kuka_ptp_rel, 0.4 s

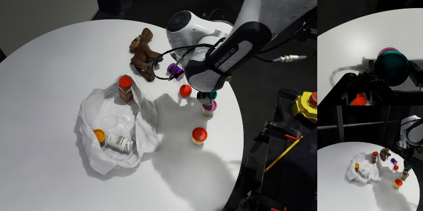R joints -7 27 -6 -128 -11 137 -17, 432 -128 110, -34 -10 -93, -25 97 -1, 51. Camera 391 425 972, 18 -46 -87, -93 -37 0

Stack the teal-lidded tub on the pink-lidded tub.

PTP_REL {A1 -0.01, A2 0.19, A3 -0.02, A4 0.04, A5 -0.04, A6 0.13, A7 0.00}
GRIP(10.4)
